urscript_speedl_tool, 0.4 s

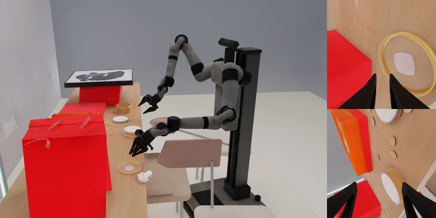R -138 702 1928, -79 47 -39, 50 87 5, 58. L -151 732 1375, -69 68 -25, 64 74 22, 17. Camera 804, 0 34 94, 100 0 0

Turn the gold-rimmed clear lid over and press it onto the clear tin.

speedl(in_tool([0.000, 0.000, 0.000, 0.00, 0.00, 0.00]), a=5) # right
rq_move(85) # right
speedl(in_tool([0.013, 0.024, 0.089, -0.41, -0.01, -0.02]), a=5) # left
rq_move(208) # left
